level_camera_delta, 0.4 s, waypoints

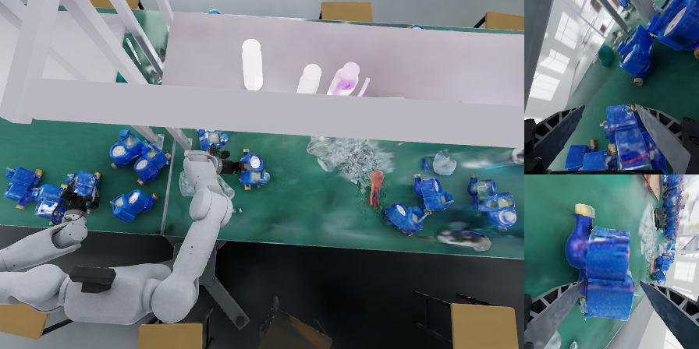R -75 1331 300, 76 65 4, 65 -76 -2, 82. L -763 1259 217, -17 46 87, 58 76 -28, 82. Camera 1433, 0 98 20, 100 0 0

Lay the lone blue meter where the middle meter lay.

R475448492500476499501 L500500500500500500501
